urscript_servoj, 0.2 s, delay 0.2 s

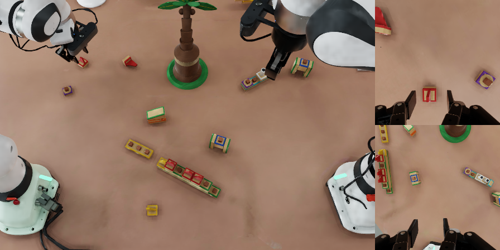R joints 46 -33 11 -134 7 100 -4, 187 -203 403, 0 0 -100, 86 -51 0, 42. L joints -10 7 -6 -144 4 152 104, 453 402 95, 0 0 -100, -83 55 0, 50. Camera -236 -6 1048, 40 2 -92, 0 -100 -2
servoj([0.8004, -0.5815, 0.1986, -2.3331, 0.1151, 1.7455, -0.0756]) # right
rq_move(135) # right
servoj([-0.1753, 0.1193, -0.1023, -2.5057, 0.0783, 2.6497, 1.8159]) # left
rq_move(112) # left

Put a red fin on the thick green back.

rq_move(134) # right
servoj([-0.1427, 0.1880, -0.0898, -2.4421, 0.0747, 2.6517, 1.8876]) # left
